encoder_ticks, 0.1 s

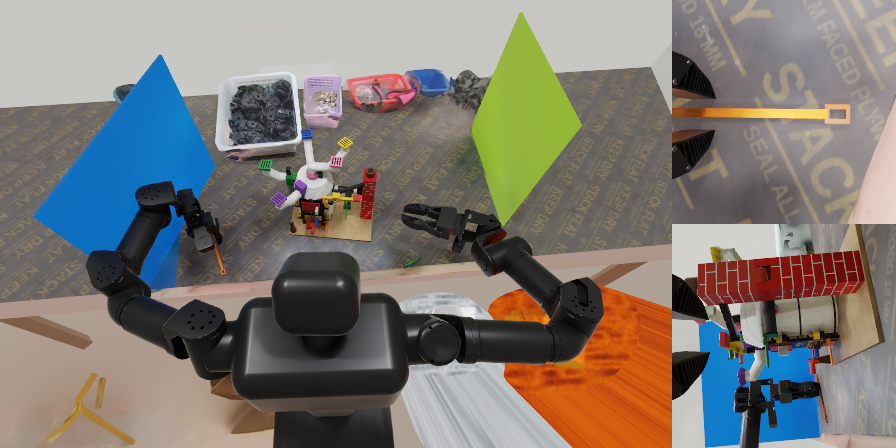R joints 63 -86 -41 -110 103 17 -47, 409 -253 205, 37 92 -13, -92 38 8, 26. L joints -66 63 -69 -73 -23 -58 -76, 432 391 13, -2 -1 -100, -38 92 0, 27. Camera -167 -34 1178, 49 0 -87, -3 -100 -1
2768,1069,1577,800,3225,2244,1509,26,1294,2760,1262,1214,1784,1390,1188,27

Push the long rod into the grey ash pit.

2768,1069,1577,800,3225,2244,1509,27,1295,2759,1262,1214,1784,1391,1188,23
